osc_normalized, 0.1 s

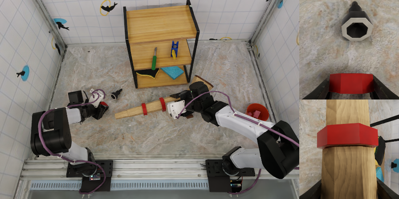R 275 -71 122, 47 63 -61, 69 17 71, 54. L 312 278 21, 58 -40 -71, -56 -83 1, 43. Camera -179 5 951, 49 3 -87, 0 -100 -4

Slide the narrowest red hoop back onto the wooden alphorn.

[0.000, 0.000, 0.000, 0.000, 0.000, 0.000, 0.15, -0.044, -0.017, 0.048, 0.018, 0.023, -0.068, 0.24]
